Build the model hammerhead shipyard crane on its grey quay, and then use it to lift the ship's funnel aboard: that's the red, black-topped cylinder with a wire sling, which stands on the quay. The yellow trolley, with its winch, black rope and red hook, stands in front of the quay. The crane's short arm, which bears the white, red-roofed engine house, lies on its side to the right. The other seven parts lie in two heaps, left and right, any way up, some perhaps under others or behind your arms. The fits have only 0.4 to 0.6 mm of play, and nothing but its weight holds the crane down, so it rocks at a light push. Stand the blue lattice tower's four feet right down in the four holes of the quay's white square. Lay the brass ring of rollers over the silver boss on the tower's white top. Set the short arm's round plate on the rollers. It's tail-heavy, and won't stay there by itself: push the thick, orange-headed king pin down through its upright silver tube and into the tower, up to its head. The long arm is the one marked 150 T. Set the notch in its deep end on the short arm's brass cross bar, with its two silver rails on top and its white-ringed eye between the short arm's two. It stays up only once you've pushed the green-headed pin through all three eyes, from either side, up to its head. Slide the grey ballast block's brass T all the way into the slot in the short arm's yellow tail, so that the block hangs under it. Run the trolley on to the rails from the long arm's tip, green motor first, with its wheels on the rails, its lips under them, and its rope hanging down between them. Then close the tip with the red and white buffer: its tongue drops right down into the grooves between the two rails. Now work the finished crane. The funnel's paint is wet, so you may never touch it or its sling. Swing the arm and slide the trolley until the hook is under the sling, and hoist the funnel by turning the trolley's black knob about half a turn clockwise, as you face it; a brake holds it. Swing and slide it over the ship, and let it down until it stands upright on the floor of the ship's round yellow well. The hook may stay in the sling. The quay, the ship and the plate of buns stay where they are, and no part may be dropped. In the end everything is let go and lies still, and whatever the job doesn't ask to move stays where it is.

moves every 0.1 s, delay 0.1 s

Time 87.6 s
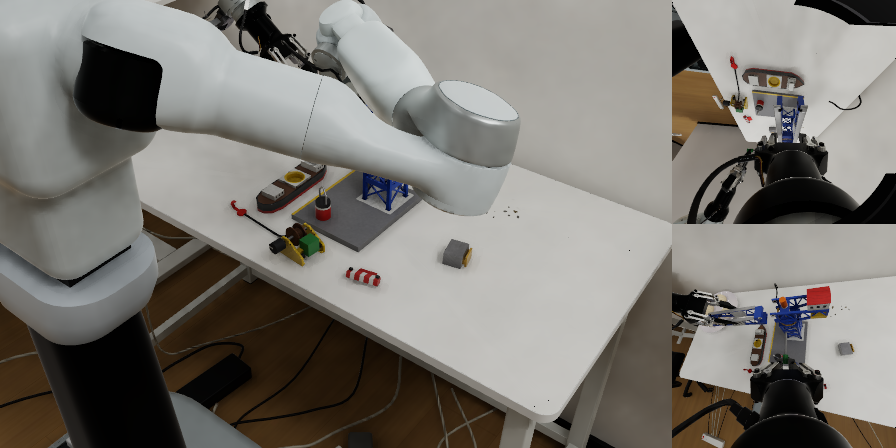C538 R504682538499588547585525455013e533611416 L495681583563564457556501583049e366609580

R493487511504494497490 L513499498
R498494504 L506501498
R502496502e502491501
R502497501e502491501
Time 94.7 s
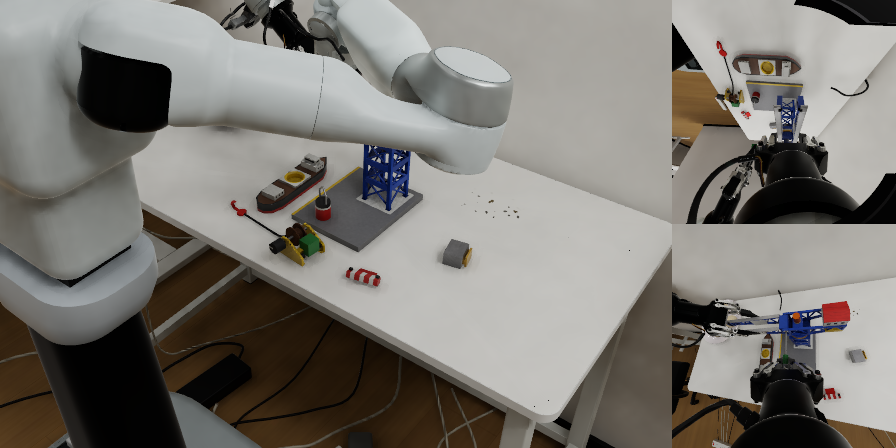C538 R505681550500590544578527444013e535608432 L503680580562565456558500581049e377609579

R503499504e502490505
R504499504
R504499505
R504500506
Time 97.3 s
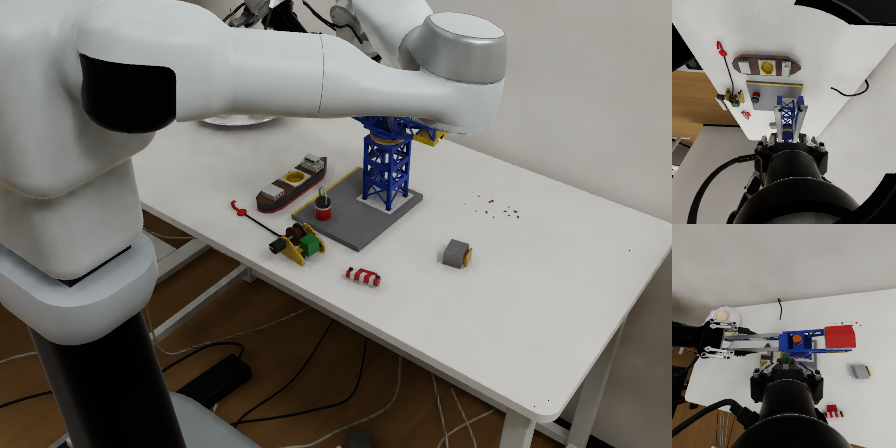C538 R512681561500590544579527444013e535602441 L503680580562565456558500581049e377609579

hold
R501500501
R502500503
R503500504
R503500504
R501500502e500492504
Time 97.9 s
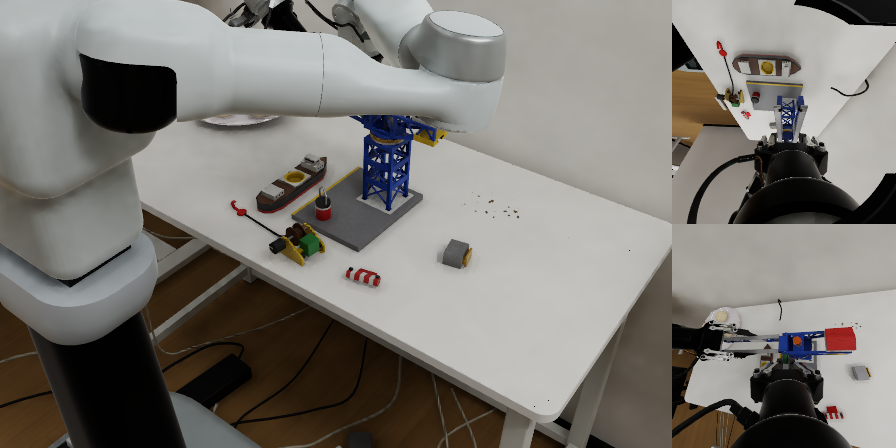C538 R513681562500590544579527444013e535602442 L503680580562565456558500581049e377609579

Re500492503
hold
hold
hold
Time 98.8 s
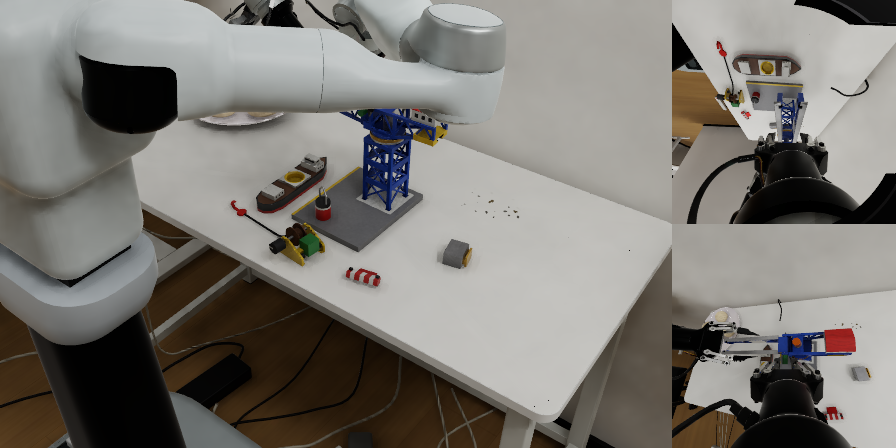C538 R513681562500590544579527444026e535600443 L503680580562565456558500581063e376609579

hold
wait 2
R500495497 L492491505
R500490495 L484482511
R504477485499502501500 L480477517
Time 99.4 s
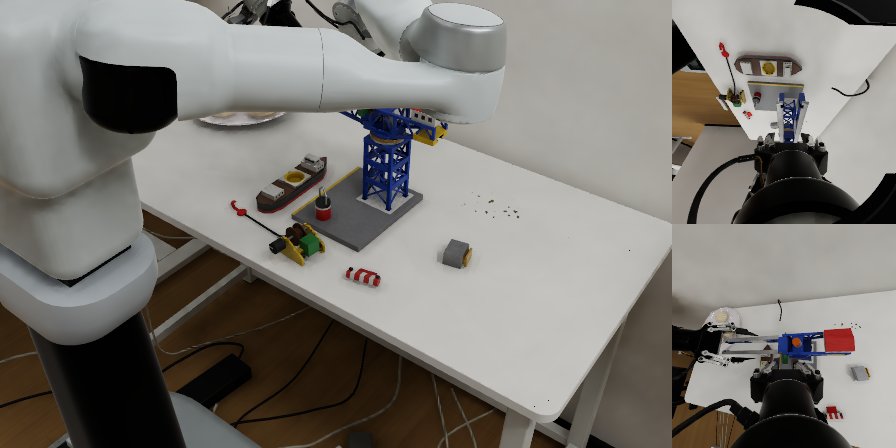C538 R513679561500590543579527444026e535599441 L499677582562565455558500581063e374607580

R507467476498505502500 L481477516
R519465467496512505510 L489486508
R527469460495517507510 L497494503
R539487457494522507517
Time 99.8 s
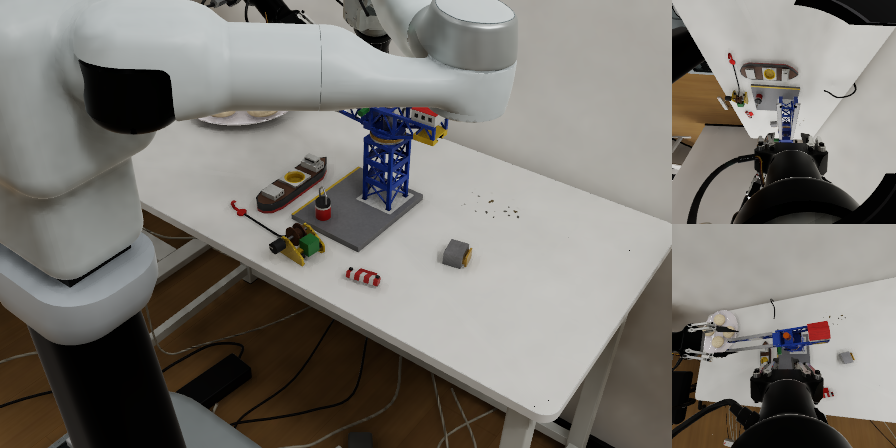C538 R520667547500593536564528428036e536597432 L495671586562565456558500581063e369604580

R543502457492526508512
R543525461490530509517e496543483
R538542468490533511512
R531559472488533511517
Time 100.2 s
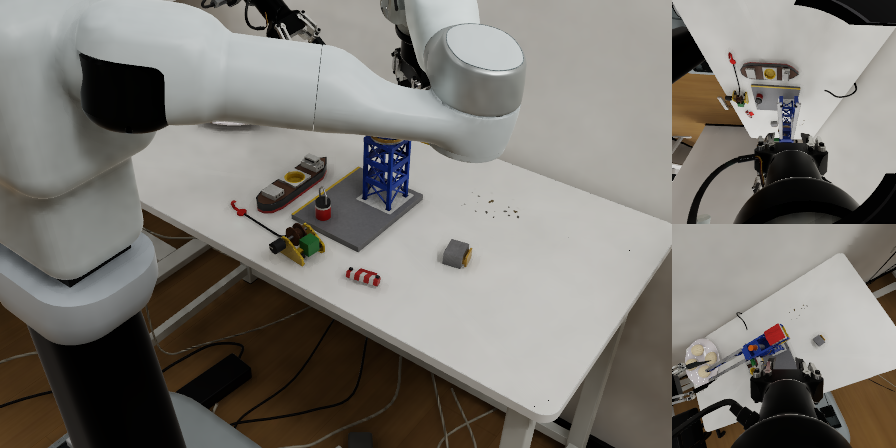C538 R538676533502597523523522405056e535605426 L495671586562565456558500581063e369604580

R527563477488533509512
R522565481489531507507
R521566483489529505500e490536517
R518567483490526504500e487541518
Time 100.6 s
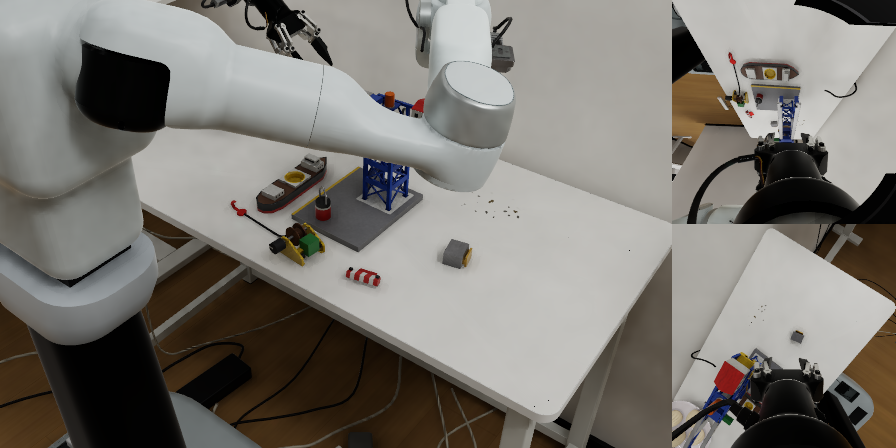C538 R549697526502600509482509402065e533615430 L495671586562565456558500581063e369604580

R513568486492524504500
R508553488494516502500
R505536492496509501500e489524510
R501518497498504501500e492518506
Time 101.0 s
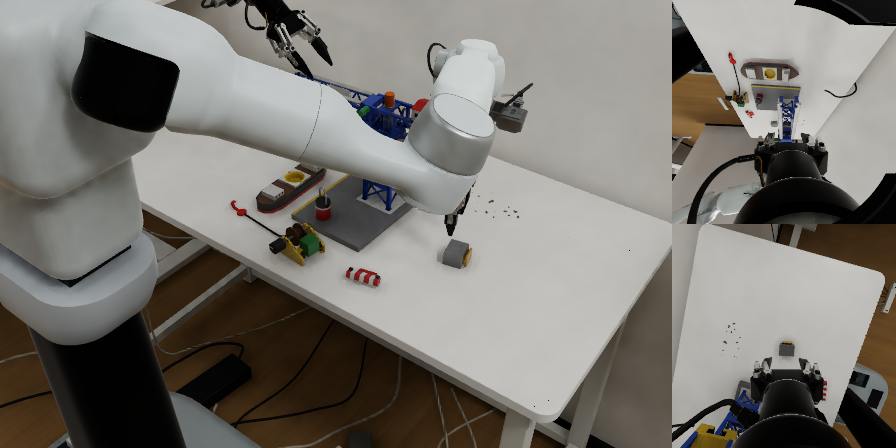C538 R555717521501600501458501409065e529625435 L495671586562565456558500581063e369604580

R496509499
R497503500
hold
hold
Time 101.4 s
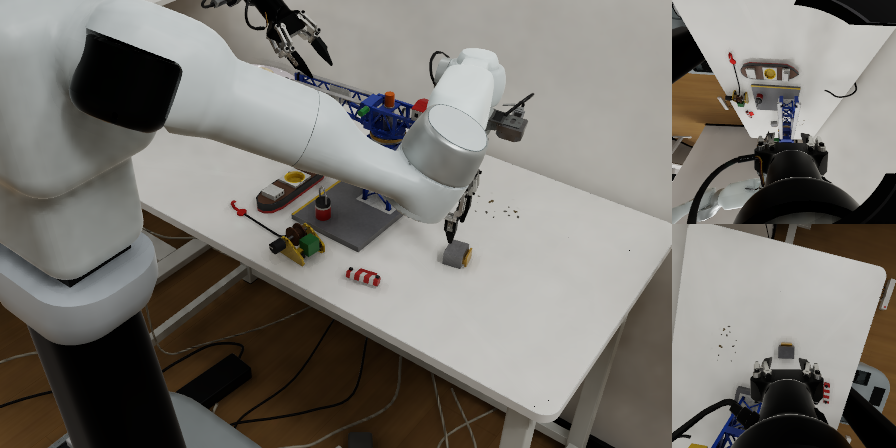C538 R554720521500600500457500410065e527629436 L495671586562565456558500581063e369604580

R499501499
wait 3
R500510499
R500520499
R499525498
R498524498e490517504
R499519498e490517503
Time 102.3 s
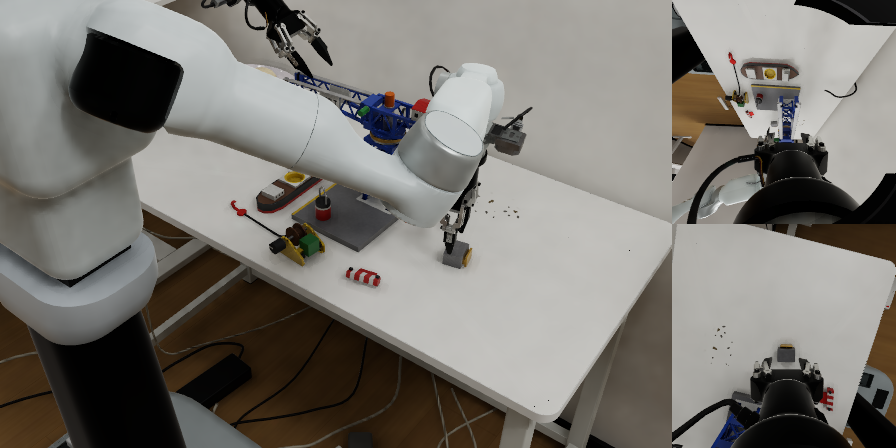C538 R555728520500600500457500410065e525632437 L495671586562565456558500581063e369604580

R496516500
R498510500
R499506500
R500503500500499500460
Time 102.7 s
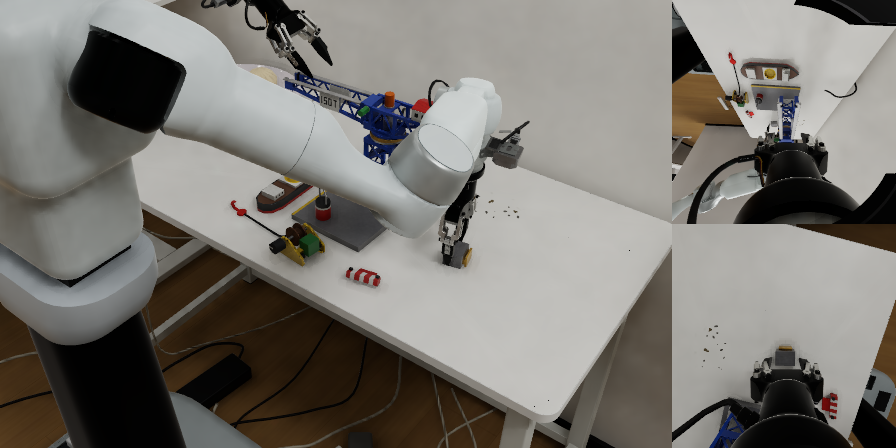C538 R554732520499600500457500410065e524636438 L495671586562565456558500581063e369604580

R500502500500499500460
R501501501500500500460e497504501
R501500500500500500460
R499501500500500500460
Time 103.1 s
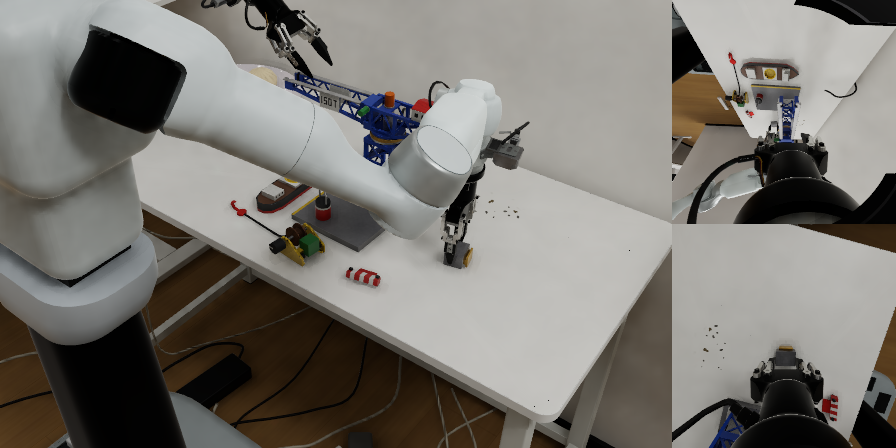C538 R554732520499600500458500409046e523636438 L495671586562565456558500581063e369604580

R499501500500500500460
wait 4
R499495500 L507498495499500499500
R499490500 L515495489499499497500
R502477503503495497490 L531488478497498493500
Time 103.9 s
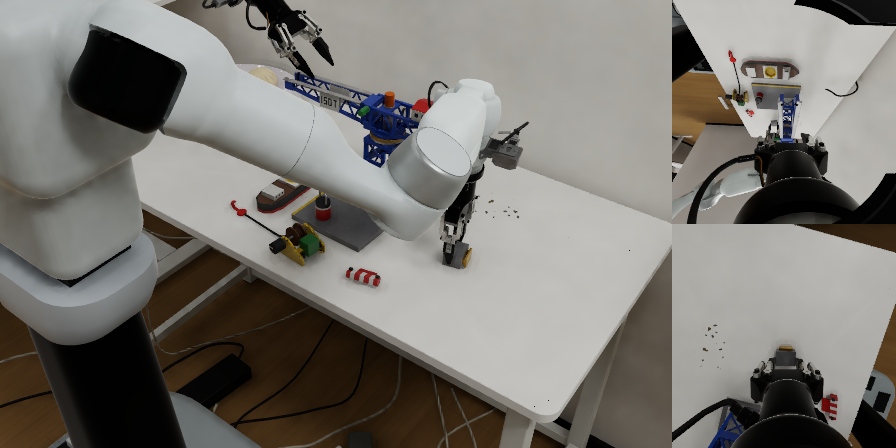C538 R553730520499600500459500409046e524635435 L499669583565562456557499582063e371606580

R506465506506491493490 L542484468494497491500
R509461509510484487490 L548483461492497489500
R511462510512479483490 L548482462492497488500
R510468506512476480490 L547482463492497487500
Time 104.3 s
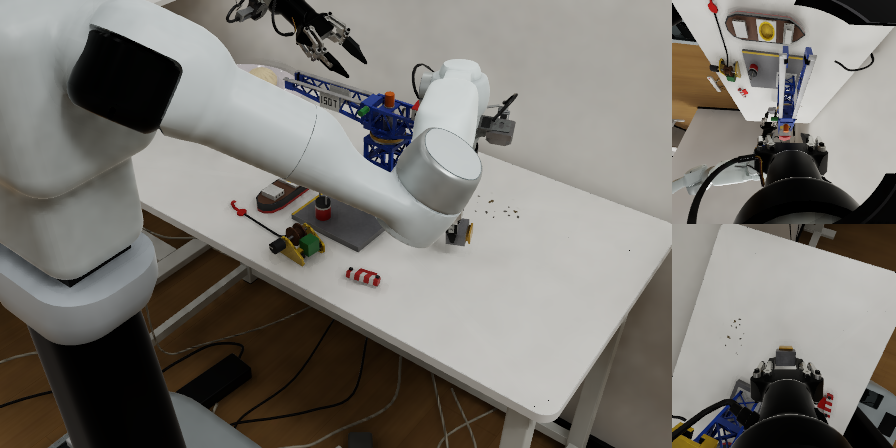C538 R555718525513598514479516404046e526632427 L516663570574548454553499585063e377611578

R510473505512475477490 L548481462492497487500
R509478503511476476490 L547483463492497489500
R508482503510477475490e497492461 L546483464493497489500
R507484504510479474490e495494465 L534487475495497492500e521518489
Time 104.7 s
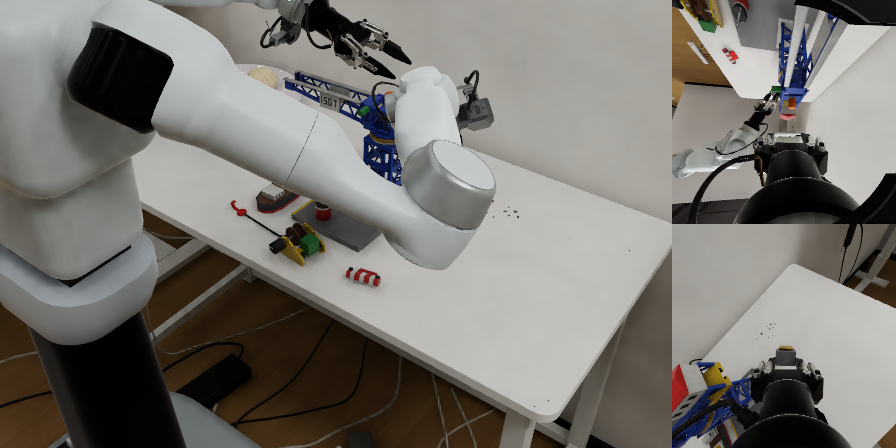C538 R559708530537584539523533408046e527627412 L536655555583529453550499587063e385618575

R504486505510481475490 L522493485497498496500
R504487505510483473490 L511497497
R504488506510485472490 L504499500
R500490508510486473490 L500501503
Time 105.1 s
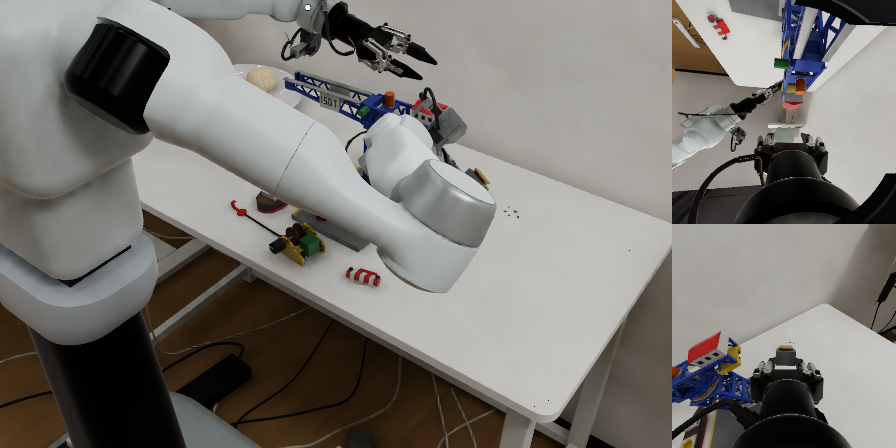C538 R561701534553557563558531424046e525627403 L541653550584525453549500587063e390622572

R499491510510488472490 L500500503
R498491512510491472490 L500500503
R493492516511491472490e487529510 L500500503
R489492518510493475490e485533513 L500500502
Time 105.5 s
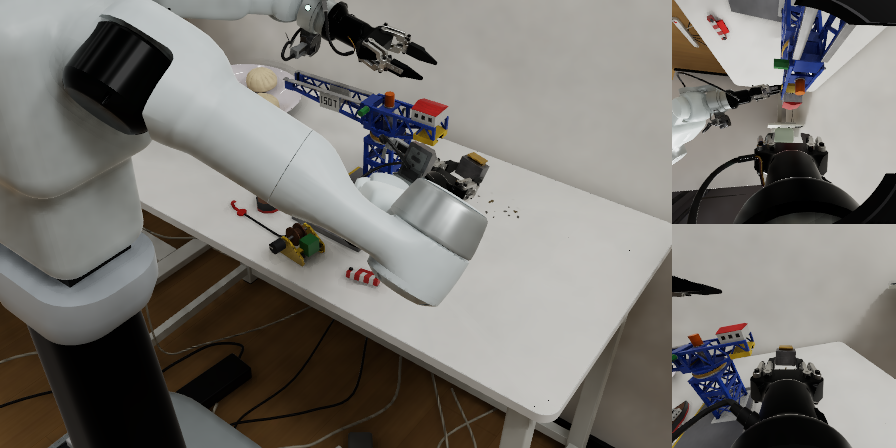C538 R560695540558517579579510440046e521633404 L541653551585525453548500588063e390622572

R488496516509497480490
R487496516506498487490
R486498515503499493490
R492496509502500497490
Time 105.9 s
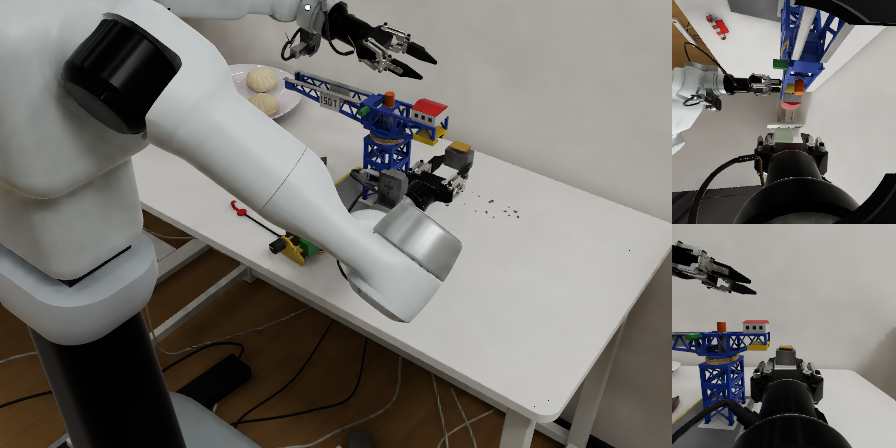C538 R555694545558502581581500442046e517642408 L541653551585525453548500588063e390622572

R495496506e492510500
R500496503e493507497
R501497501
R501497501
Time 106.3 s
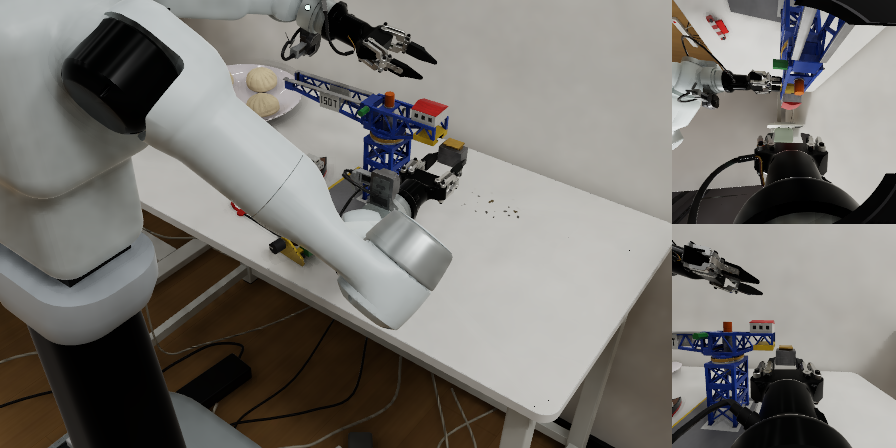C538 R554694546558502581581501442046e515644409 L541653551585525453548500588063e390622572

R502496501
R502495501
R502495501
R502497501
R501497501
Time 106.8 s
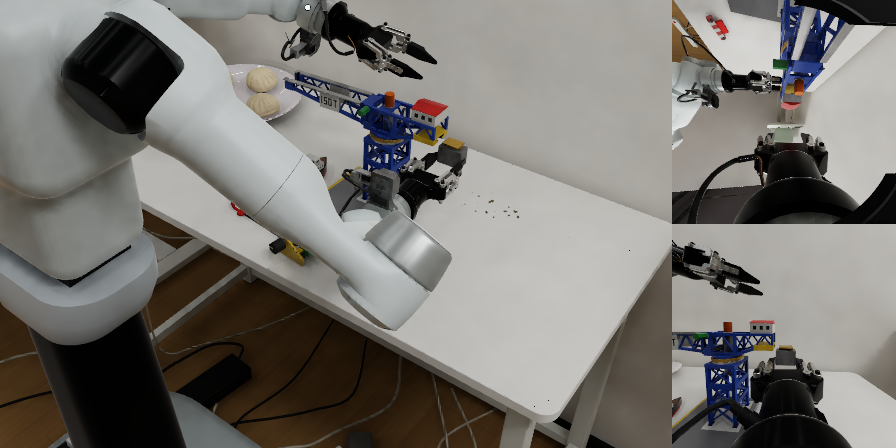C538 R554694546558501581581501442046e515644409 L541653551585525453548500588063e390622572

R501498501
R501498501
hold
hold
hold
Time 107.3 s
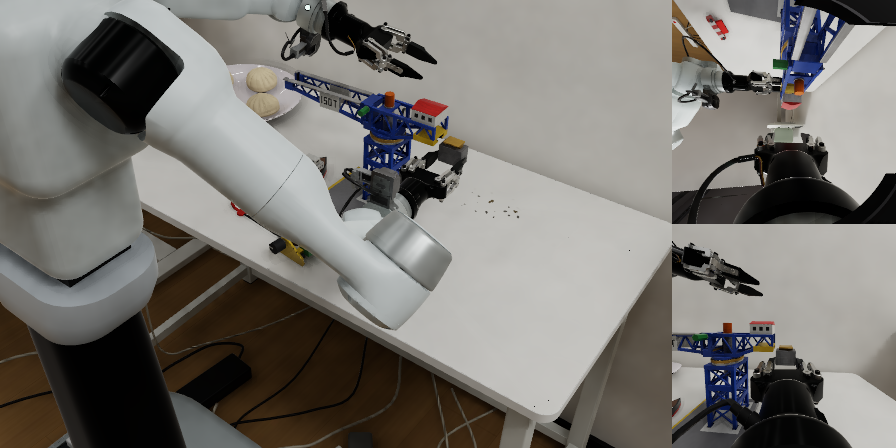C538 R554693547558501581581500442046e516644409 L541653551585525453548500588063e390622572

hold
R499500499499499500490
R497500499498499500490
R496500499
R495501500498499500490
R494501501
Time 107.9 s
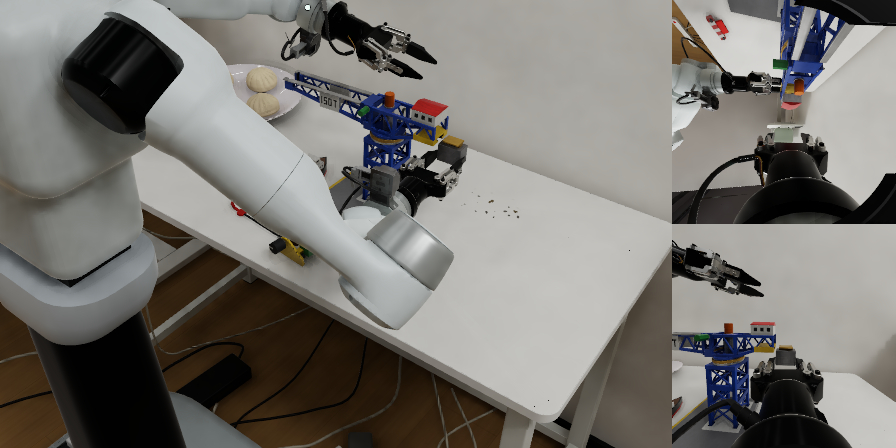C538 R553693546557503582582499443046e516644408 L541653551585525453548500588063e390622572

R495500502e495505497
R496500502e495505497
R496502500
R496503500
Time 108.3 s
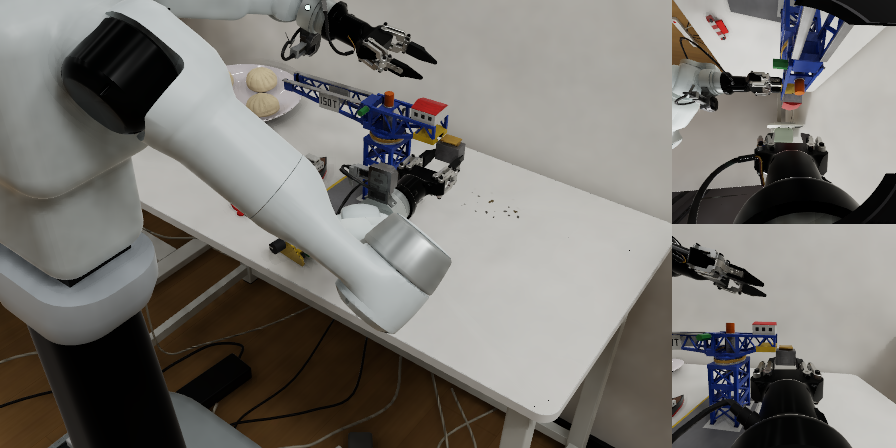C538 R553693547557503582582498443046e515644407 L541653551585525453548500588063e390622572

R497502501
R497501501
R498501500
hold
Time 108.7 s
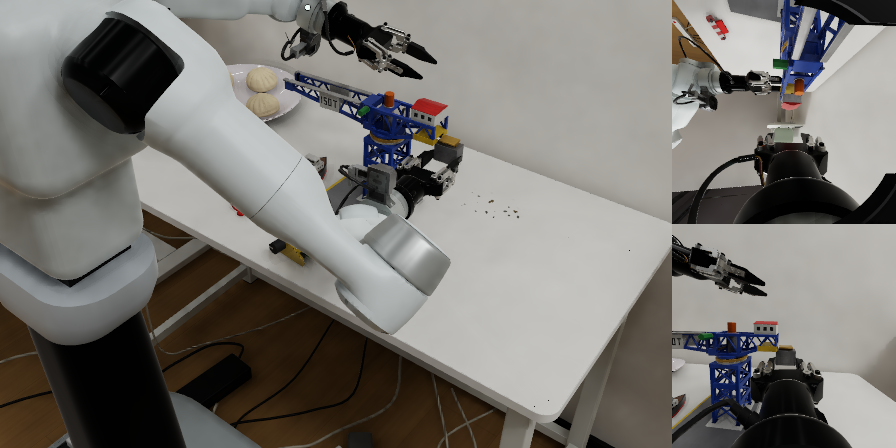C538 R552693547557503582582498443046e515645407 L541653551585525453548500588063e390622572

hold
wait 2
R500500500502500500507
R501500501503501499500
R501501501504501498500
